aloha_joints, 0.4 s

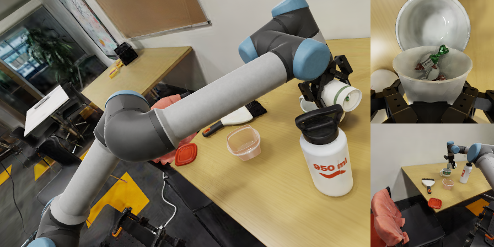R joints -218 -21 30 -99 -109 -93, 733 -505 137, -19 -27 -94, 82 -57 0, 76. Camera 199 -628 655, 45 69 -56, 47 -72 -51
[-3.805, -0.373, 0.518, -1.730, -1.907, -1.626, 0.89]

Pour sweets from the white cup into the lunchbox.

[-3.808, -0.375, 0.523, -1.735, -1.908, -1.630, 0.89]
